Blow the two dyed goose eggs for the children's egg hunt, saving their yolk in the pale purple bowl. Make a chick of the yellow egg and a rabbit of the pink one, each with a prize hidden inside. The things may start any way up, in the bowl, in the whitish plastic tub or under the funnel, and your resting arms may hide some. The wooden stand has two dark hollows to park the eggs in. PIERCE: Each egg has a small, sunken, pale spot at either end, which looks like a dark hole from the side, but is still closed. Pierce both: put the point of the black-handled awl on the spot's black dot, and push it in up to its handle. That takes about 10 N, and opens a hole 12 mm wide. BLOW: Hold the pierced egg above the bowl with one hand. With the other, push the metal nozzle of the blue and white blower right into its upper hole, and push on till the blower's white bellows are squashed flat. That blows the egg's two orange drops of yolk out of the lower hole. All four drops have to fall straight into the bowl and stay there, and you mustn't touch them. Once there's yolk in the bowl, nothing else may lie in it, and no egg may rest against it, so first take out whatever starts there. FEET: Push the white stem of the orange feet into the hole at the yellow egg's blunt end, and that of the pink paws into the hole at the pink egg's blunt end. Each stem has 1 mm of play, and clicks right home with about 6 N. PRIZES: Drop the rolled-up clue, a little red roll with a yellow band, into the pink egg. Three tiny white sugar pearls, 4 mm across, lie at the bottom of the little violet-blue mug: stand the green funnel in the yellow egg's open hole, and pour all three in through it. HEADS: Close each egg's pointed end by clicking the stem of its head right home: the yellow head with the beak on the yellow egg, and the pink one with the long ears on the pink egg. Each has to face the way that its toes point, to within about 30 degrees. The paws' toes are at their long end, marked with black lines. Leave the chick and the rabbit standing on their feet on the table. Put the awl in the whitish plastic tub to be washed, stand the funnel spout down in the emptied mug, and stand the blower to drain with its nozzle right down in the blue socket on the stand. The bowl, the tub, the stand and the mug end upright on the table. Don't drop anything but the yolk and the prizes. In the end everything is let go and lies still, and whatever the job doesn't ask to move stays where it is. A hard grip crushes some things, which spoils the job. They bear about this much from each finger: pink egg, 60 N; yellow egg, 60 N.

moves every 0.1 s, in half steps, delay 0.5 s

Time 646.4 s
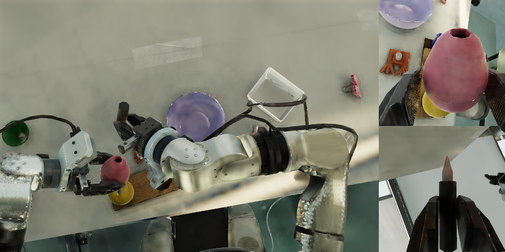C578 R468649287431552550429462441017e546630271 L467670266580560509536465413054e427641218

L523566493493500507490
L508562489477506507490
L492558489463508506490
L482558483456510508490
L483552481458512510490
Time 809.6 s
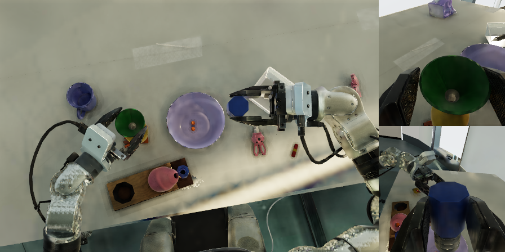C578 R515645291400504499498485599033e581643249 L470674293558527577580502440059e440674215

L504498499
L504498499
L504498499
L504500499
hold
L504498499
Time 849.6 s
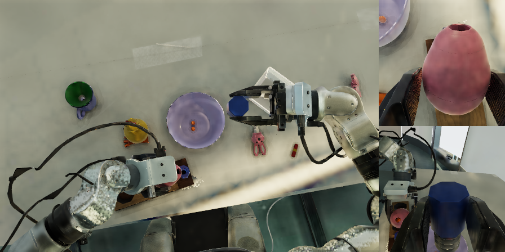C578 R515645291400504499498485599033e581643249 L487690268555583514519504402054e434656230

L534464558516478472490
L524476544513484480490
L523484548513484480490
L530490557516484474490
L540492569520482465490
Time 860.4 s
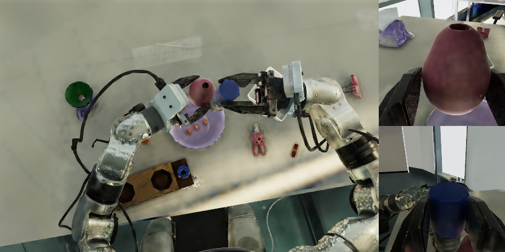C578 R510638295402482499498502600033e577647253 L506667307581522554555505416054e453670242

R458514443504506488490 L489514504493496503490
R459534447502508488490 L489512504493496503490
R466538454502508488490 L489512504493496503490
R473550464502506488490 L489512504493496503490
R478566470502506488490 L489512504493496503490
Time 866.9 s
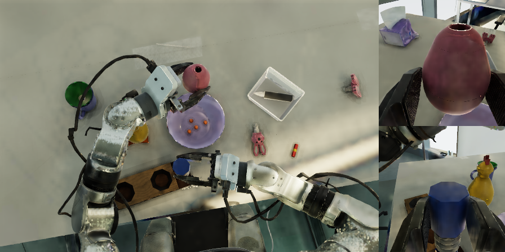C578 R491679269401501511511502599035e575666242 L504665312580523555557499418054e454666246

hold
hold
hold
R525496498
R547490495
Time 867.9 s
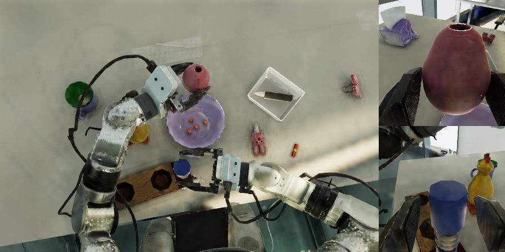C578 R495680269401504511511501599053e578663241 L504665312580523555557499418054e454666246

R529498508513498468500
R529500510514496464500
R527500510514494464500
R530502513514492462500
R534502515514492462500
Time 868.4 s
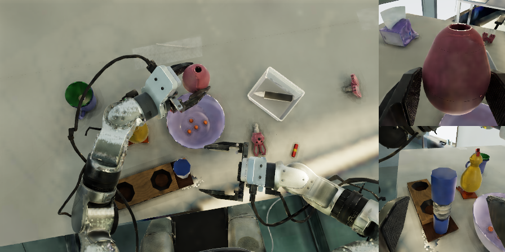C578 R505677269402515511510493599081e584652238 L504665312580523555557499418054e454666246

R543504523514496462500
R550504528514498462500
R558504533516502462500
R561502540518504460500
R566502542517504458500
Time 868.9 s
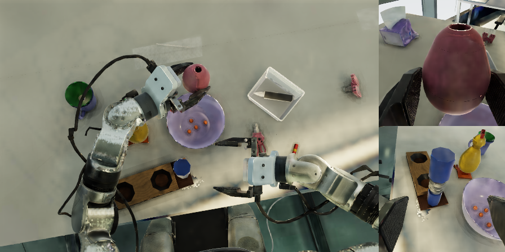C578 R512677270410542508499480598081e586640238 L504665312580523555557499418054e454666246

R568502545517504458500
R572502547517504458500
R574502548517504458500
R579500551517506458500
R585500553518510458500
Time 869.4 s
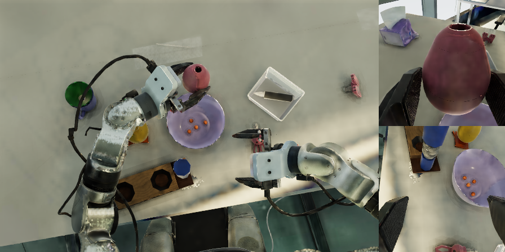C578 R523678275425565512490471595081e586631237 L504665312580523555557499418054e454666246

R560498542514508472500
R562496542514510474500
R570494545517510470500
R561494540516510474500
R564494542516510472500
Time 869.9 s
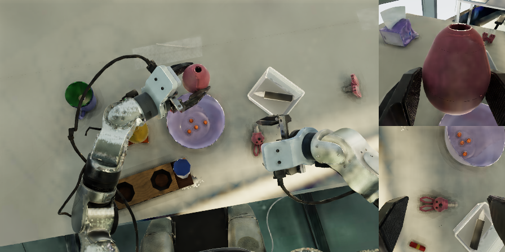C578 R538679283448583520480465592081e585627236 L504665312580523555557499418054e454666246

R574494548517512468500
R564492542514510474500
R567494541514512472500
R574496544517512468500
R563496538514510474500
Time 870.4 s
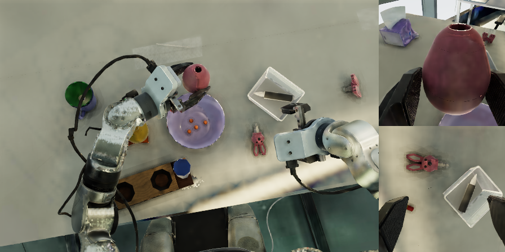C578 R549680289466589529476462589081e585626236 L504665312580523555557499418054e454666246

R567502537516512472500
R577508538519514470500
R564506532516512476500
R568510531516514474500e503524505
R575512536519516470500
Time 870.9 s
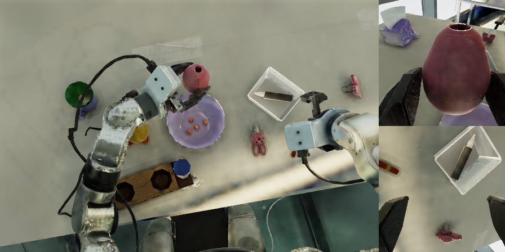C578 R561680297486591539472458587081e585628237 L504665312580523555557499418054e454666246

R563500536520514475500
R565490540522514475500
R564500532520514475500
R566506528518514474500
R552498520513510480500
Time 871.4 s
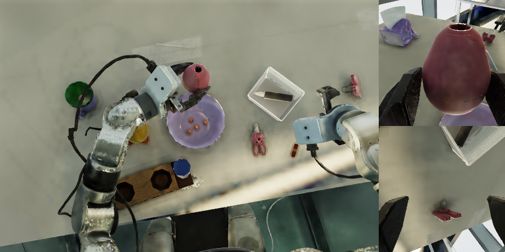C578 R573686301505589546469457585081e586631238 L504665312580523555557499418054e454666246

R546498515509510483500
R542500515508510485500
R540498516508510485500
R538496514508508485500
R534494513508508487500
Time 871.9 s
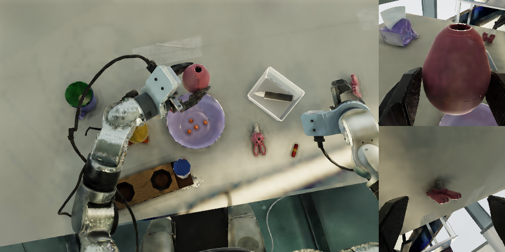C578 R583687308521580556468452581081e586637239 L504665312580523555557499418054e454666246

R532494513508506489500
R532494513508506489500
R533494511508506489500
R527494510507506491500
R521490507505506493500
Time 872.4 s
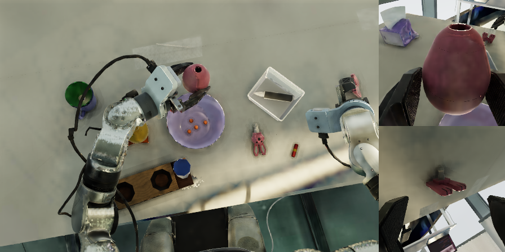C578 R588689309529576557467452581081e585639241 L504665312580523555557499418054e454666246

R517490505505504495500
R516490504503504496500
R514492504
R514492504
R514492504
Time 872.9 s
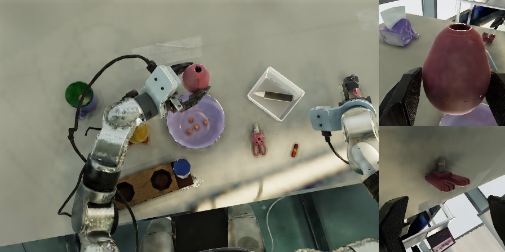C578 R591690311534573559466451580081e585641241 L504665312580523555557499418054e454666246

R514490504
R514490504
R514490504
R514490504
R514490504505504497500
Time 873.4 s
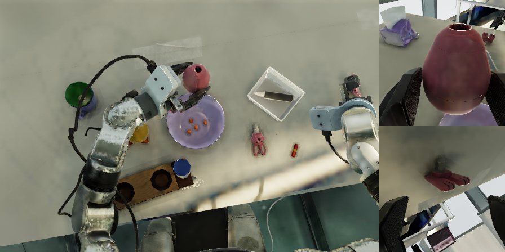C578 R591690311534573559466451581081e585641241 L504665312580523555557499418054e454666246

R514490504505504497500
R512490504
R510492503
R510494503
R510494503
R510494503
R508494501
R508494501
R506494501
R506494501
R506494501
R506496501
R506496501
R506496501
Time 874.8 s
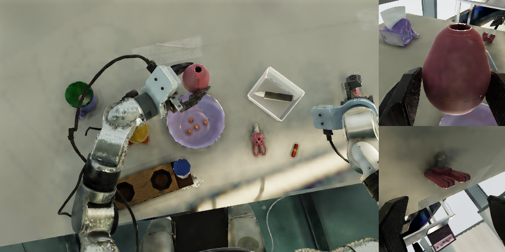C578 R592689311535573559467451580081e585641241 L504665312580523555557499418054e454666246

R511506510502490502500
R515516519505478505500
R517524523503478507500
R515526522503484507500
R510518516501492504500
R510516514
R510514516
R510516516
R511510508
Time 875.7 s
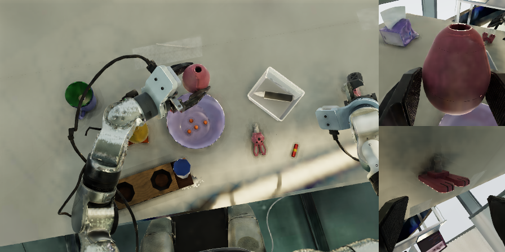C578 R594693315526572565459447574081e585643242 L504665312580523555557499418054e454666246

R509508505
R509508509
R506510511
R508510511
R509508507
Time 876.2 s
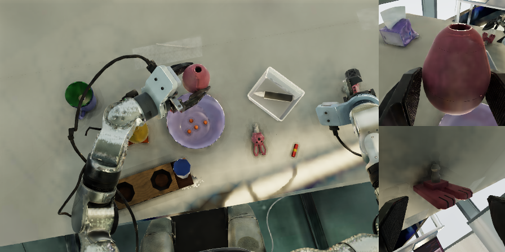C578 R595696318524572565458447574081e583646244 L504665312580523555557499418054e454666246

R507504505
R506502501
R502500502500500500460
R500500502500500502460
R500500502500500502460
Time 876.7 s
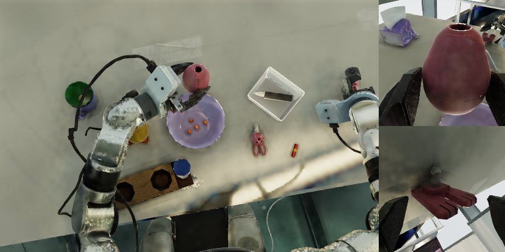C578 R595698320524572566458447574081e582648246 L504665312580523555557499418054e454666246

R500502500500500502460
R500502500500500500460
R498502500498500500460
hold
hold
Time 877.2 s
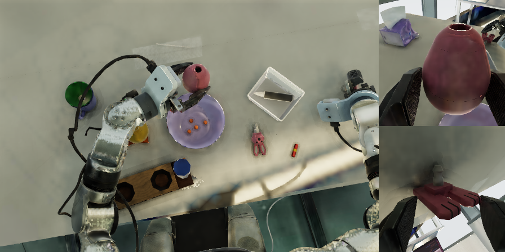C578 R596698320524572566458447574062e581648247 L504665312580523555557499418054e454666246

hold
hold
hold
hold
hold
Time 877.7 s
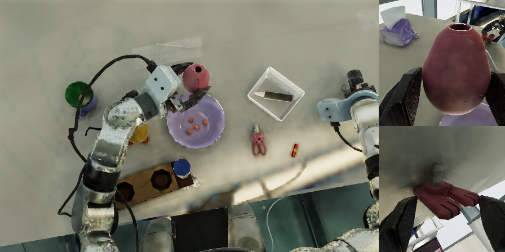C578 R596698321524572565458447574062e581648247 L504665312580523555557499418054e454666246

hold
L511500494508504513490
L520500487518508525490
L529500484525512534490
L531498484527514536490
L531498484527516536490
L529500484527516536490
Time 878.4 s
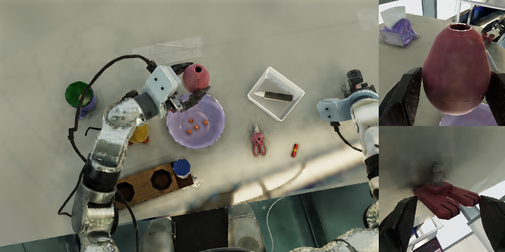C578 R596698321525572565458447574061e581648247 L504665312580524555557500418054e454666246

L529500484527518534490
L528500486527518534490
R496478497500498502490 L526500486527518534490
R492456497500494502490 L524500486527518534490
R479444495501484504490 L520500487527518533490
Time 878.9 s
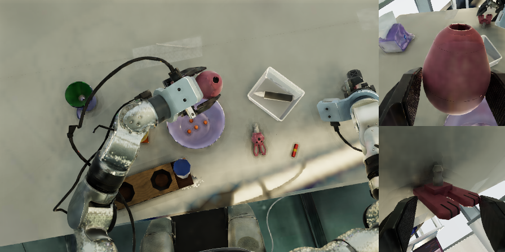C578 R596698321525572565458447574061e581648247 L511665308578535551543529414054e453663248

R472442496501478504490 L516500486529516533490
R457450491501468506490 L514500488529514533490
R445454488499462508490 L514500488529514533490
R441456487501458508490 L512498488529514533490
R437458486503456509490 L510498489529514533490
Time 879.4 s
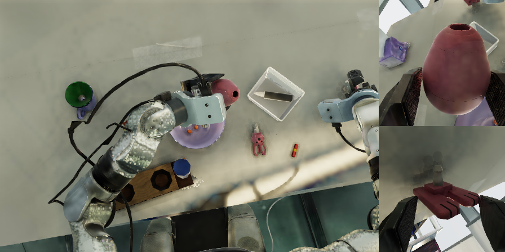C578 R595694320522573565455448573061e583645245 L517665304576545547519553418054e454658250

R437458486505456509490 L510498489529514533490
R440458485505456507490 L509498491529516533490
R440458485507454507490 L509498493529516533490
R442454485509454507490 L507498493530514531490
R444454485509456507490 L505498495530514531490
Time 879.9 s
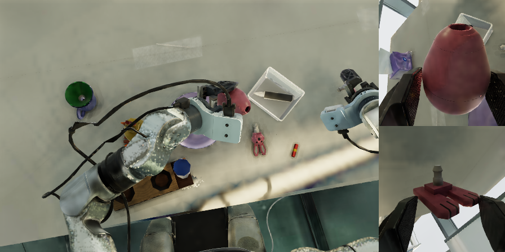C578 R584685316499575567439447559061e585637242 L521666300570553547493571430054e454653253

R448452486511458506490 L503496494532514529490
R448454486513458506490 L500494498534512529490
R448454486513458506490 L499494496534512527490
R448454486515458508490 L498494498532512527490
R446454486515458508490 L498494498532512529490
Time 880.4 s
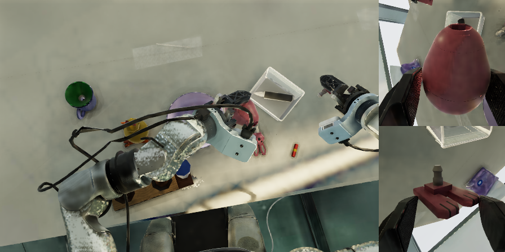C578 R570678312471572563426441533061e585633240 L525666296564560549465579449054e455648255

R446458484515458508490 L498492498532512529490
R446456484517460509490 L498492498534512529490
R448456484519460511490 L498496498534512527490
R446456484521460511490 L498496500534512527490e508492503
R442456483520460513490 L498500498533514525490
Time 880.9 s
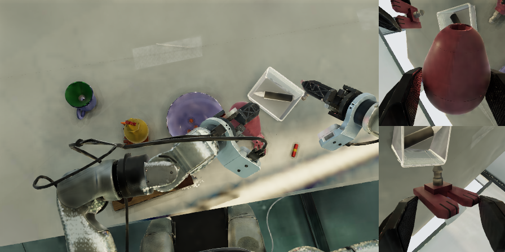C578 R558670308447565555424435503060e585632241 L526666293557562554441577474054e456643256

R444456483520462513490 L498498500535514524490
R442454483522462514490 L496500499537514524490
R444456481524462514490 L496502501537514524490
R444456481526462516490 L496502499537514526490
R450458484524466516490 L496502499535514524490
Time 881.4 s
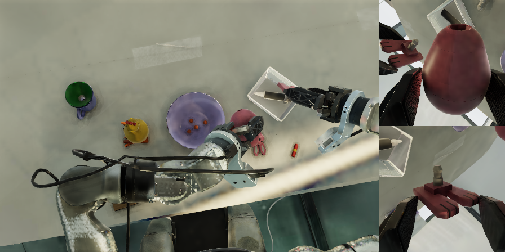C578 R546663304427554542433431473060e583633244 L526667289551562560423564499054e458638257

R465466491519476511490 L498498502526508514490
R471472490517482511490 L497498504522506514490
R472476488517484511490 L499496504522506514490
R472478486515484510490 L499496504522506514490
R479482491511488508490e497514506 L499496504517504509490
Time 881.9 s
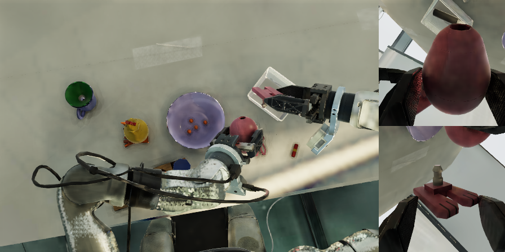C578 R533655300412540525453430447060e582635247 L526670286547557567413543525054e459637258

R487488490509492505490e500512500 L501492508512500502490
R492494489507494505490 L500490510509498497490
R494494487508496503490 L500488510505498495490
R494494489510496503490 L500488512505496495490
R492492489507496505490 L500488512503496494490
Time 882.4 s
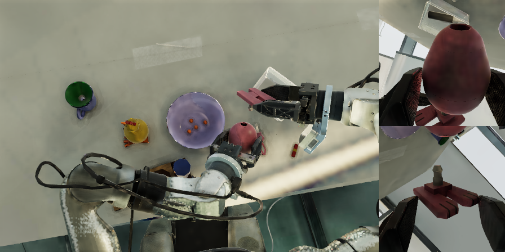C578 R528653297407533517464432436060e582636248 L525672285546553571411529536054e460636258

R491490491507496505490 L500488512503496496490
R495486495505498505490 L500488512503496496490
R498486500505500505490 L500490512503496496490
R498486500505500505490 L500490512503496494490
R500486500 L500490512503496494490
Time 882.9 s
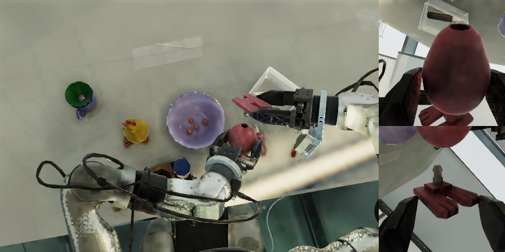C578 R526655295406532515467433434060e582638247 L525672284546553571411528537054e461635258

R498486500 L500490512503496494490
R500486502 L500490512503496494490
R500486502 L500490512503496494490
R500486500 L498490510503496496490
R498486500 L498490510503496496490
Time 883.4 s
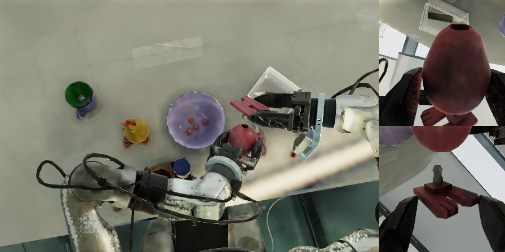C578 R526655294406531514468433433060e583639247 L525672284546553571411527537054e461635258

R498486502 L498490510503496496490
R500486502 L498492510503496496490
R500486502 L498492510503496496490
R498486500 L498492510503496496490
R498486500 L498492510503496496490
R500486502 L498492510503496496490
R500486502 L499492508
R500486502 L499494504
R498486500 L500498502
R498488500
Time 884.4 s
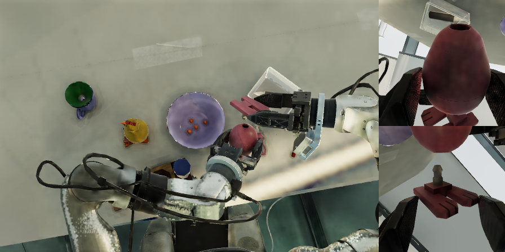C578 R526655294406531514468433433060e583639247 L526671285546552571411528537054e461635258

R498486502
R501490496502500502490
R503492492
R504496486500500500490
R502492490
R499488494
R499488496
R498490498
